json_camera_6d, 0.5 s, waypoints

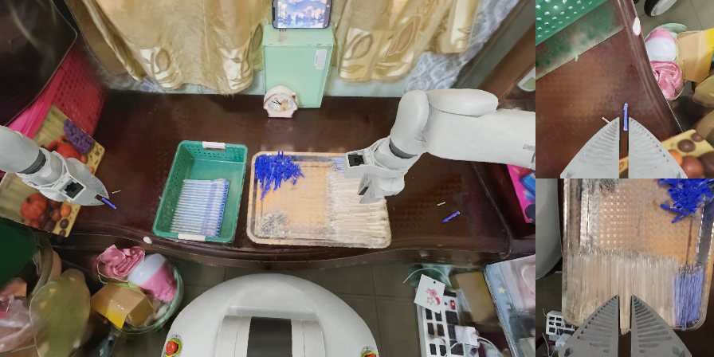R 260 49 708, 2 46 89, -3 -89 46, 18. L -475 56 741, -2 37 93, -54 78 -32, 11. Camera 722, -2 -46 -89
{"right": {"position": [0.260, 0.049, 0.708], "rotation": [-1.000, 0.029, 0.002, -0.025, -0.889, 0.457], "gripper": 0.018}, "left": {"position": [-0.475, 0.056, 0.741], "rotation": [0.841, 0.509, -0.185, -0.541, 0.778, -0.319], "gripper": 0.011}}

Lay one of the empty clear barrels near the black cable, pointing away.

{"right": {"position": [0.263, 0.063, 0.728], "rotation": [-1.000, 0.030, 0.002, -0.025, -0.889, 0.457], "gripper": 0.018}, "left": {"position": [-0.475, 0.057, 0.741], "rotation": [0.841, 0.509, -0.184, -0.541, 0.777, -0.321], "gripper": 0.013}}
